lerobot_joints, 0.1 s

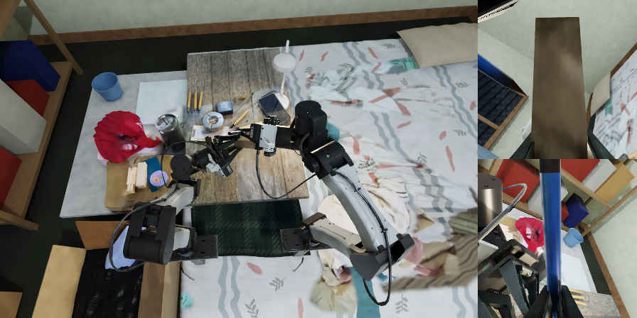R joints 24 56 68 -29 -43 -52, 219 0 395, 37 91 -21, 77 -16 62, 8. L joints -14 72 22 75 57 40, 251 14 296, 29 -93 23, -40 -33 -85, 31. Camera -181 30 986, 48 -2 -88, -8 -100 -2
{"right_j1.pos": 24.0, "right_j2.pos": 56.0, "right_j3.pos": 67.7, "right_j4.pos": -28.7, "right_j5.pos": -42.8, "right_j6.pos": -51.5, "right_grip.pos": 8, "left_j1.pos": -13.7, "left_j2.pos": 72.4, "left_j3.pos": 21.8, "left_j4.pos": 75.0, "left_j5.pos": 56.7, "left_j6.pos": 40.4, "left_grip.pos": 32}

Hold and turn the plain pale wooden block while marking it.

{"right_j1.pos": 23.7, "right_j2.pos": 56.3, "right_j3.pos": 67.7, "right_j4.pos": -29.2, "right_j5.pos": -43.4, "right_j6.pos": -51.7, "right_grip.pos": 0, "left_j1.pos": -13.7, "left_j2.pos": 72.4, "left_j3.pos": 21.8, "left_j4.pos": 75.0, "left_j5.pos": 56.7, "left_j6.pos": 40.4, "left_grip.pos": 0}
